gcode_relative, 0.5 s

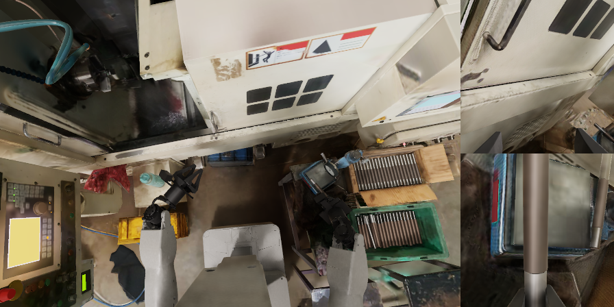R 308 -398 128, 62 -4 -78, 46 -79 40, 11. L 457 104 300, 71 -70 -11, -56 -65 50, 43. Base. Head -10 52. Camera 306 -72 1150, 23 5 -97, -9 -99 -8

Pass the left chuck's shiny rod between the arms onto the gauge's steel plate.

T1 G91 G1 X9.4 Y-7.1 Z-2.6 A-1.0 B-0.1 C-2.3 S0.0
T2 G91 G1 X-0.3 Y-1.0 Z-0.1 A0.0 B0.0 C0.0 S43.8
